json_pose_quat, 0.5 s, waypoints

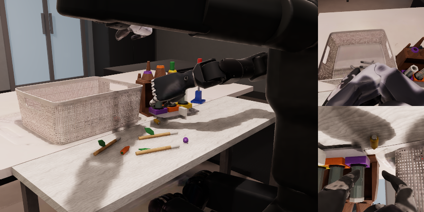R 473 43 63, 69 -27 -68, 36 93 0, 32, tips 7 92 171, 8 146 180, -12 101 122, -23 102 122, -37 101 124. L 469 180 296, 80 -7 -59, -9 -100 0, 38, tips 29 104 164, 31 166 168, 30 111 106, 50 114 101, 65 118 97. Camera -250 746 357, 69 -67 -28, -70 -72 0
{"right": {"position": [0.473, 0.043, 0.063], "rotation": [0.396, 0.169, 0.899, -0.074], "gripper": 0.032, "thumb": [0.007, 0.092, 0.171], "index": [0.008, 0.146, 0.180], "middle": [-0.012, 0.101, 0.122], "ring": [-0.023, 0.102, 0.122], "little": [-0.037, 0.101, 0.124]}, "left": {"position": [0.469, 0.180, 0.296], "rotation": [0.021, 0.892, -0.038, 0.450], "gripper": 0.038, "thumb": [0.029, 0.104, 0.164], "index": [0.031, 0.166, 0.168], "middle": [0.030, 0.111, 0.106], "ring": [0.050, 0.114, 0.101], "little": [0.065, 0.118, 0.097]}}

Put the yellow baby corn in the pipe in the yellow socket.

{"right": {"position": [0.475, 0.049, 0.042], "rotation": [0.400, 0.162, 0.899, -0.072], "gripper": 0.029, "thumb": [0.007, 0.091, 0.171]}, "left": {"position": [0.469, 0.189, 0.304], "rotation": [0.017, 0.891, -0.038, 0.452], "thumb": [0.029, 0.105, 0.163], "index": [0.031, 0.165, 0.168]}}
